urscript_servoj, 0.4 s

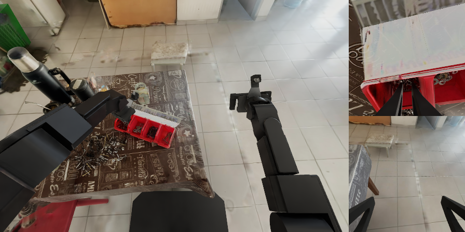R joints -7 8 1 -85 -1 -1 35, 612 -267 188, 83 -8 -55, -2 -99 13, 99. L joints 36 -22 -50 42 37 -17 -62, 579 255 44, 0 0 -100, -54 -84 0, 13. Torso joints 0. Base. Camera 219 25 704, 50 0 -87, 0 -100 0
servoj([-0.1152, 0.1474, 0.0176, -1.4818, -0.0191, -0.0170, 0.6150]) # right
rq_move(3) # right
servoj([0.6331, -0.3799, -0.8722, 0.7372, 0.6521, -0.2992, -1.0816]) # left
rq_move(222) # left
set_torso([0.000])
set_base([0.000, 0.000, 0.0000])

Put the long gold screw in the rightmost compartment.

servoj([0.6331, -0.3792, -0.8722, 0.7388, 0.6521, -0.2911, -1.1002]) # left
rq_move(223) # left
set_base([0.000, 0.000, -0.0005])
